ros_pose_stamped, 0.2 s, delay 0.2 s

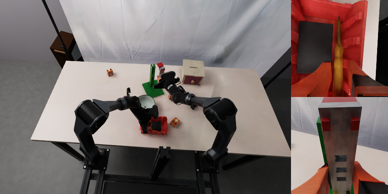R 448 -49 183, 87 36 -34, 39 -92 0, 28. L 167 15 70, -21 -43 -88, -96 -7 26, 23. Camera -193 48 943, 54 0 -84, 2 -100 2
right_pose: {position: {x: 0.4476, y: -0.0488, z: 0.1831}, orientation: {x: -0.804, y: -0.160, z: -0.561, w: 0.114}}
right_gripper: {position: 0.0279}
left_pose: {position: {x: 0.1673, y: 0.0146, z: 0.0702}, orientation: {x: 0.728, y: -0.640, z: 0.066, w: 0.238}}
left_gripper: {position: 0.0230}

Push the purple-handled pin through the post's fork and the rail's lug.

right_pose: {position: {x: 0.4476, y: -0.0489, z: 0.1831}, orientation: {x: -0.804, y: -0.160, z: -0.561, w: 0.114}}
right_gripper: {position: 0.0000}
left_pose: {position: {x: 0.1695, y: 0.0160, z: 0.1005}, orientation: {x: 0.728, y: -0.641, z: 0.064, w: 0.235}}
left_gripper: {position: 0.0218}
